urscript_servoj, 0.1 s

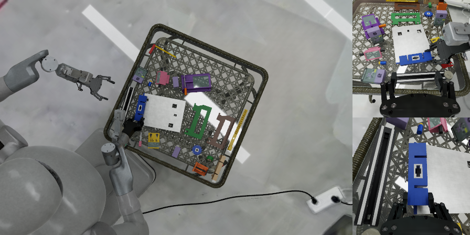R joints 11 16 -61 -107 34 55 -47, 379 38 38, 71 21 -67, 54 -78 32, 36. L joints 8 63 2 -111 -38 20 -53, 381 197 182, 36 -79 -50, -91 -41 -1, 69. Camera 414 -191 1491, 7 7 -99, 71 -70 0
servoj([0.2005, 0.2829, -1.0694, -1.8759, 0.5930, 0.9685, -0.8145]) # right
rq_move(124) # right
servoj([0.1430, 1.1003, 0.0306, -1.9354, -0.6563, 0.3446, -0.9237]) # left
rq_move(0) # left

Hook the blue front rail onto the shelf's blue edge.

servoj([0.2351, 0.3159, -1.0941, -1.8832, 0.6574, 0.9410, -0.8442]) # right
rq_move(255) # right
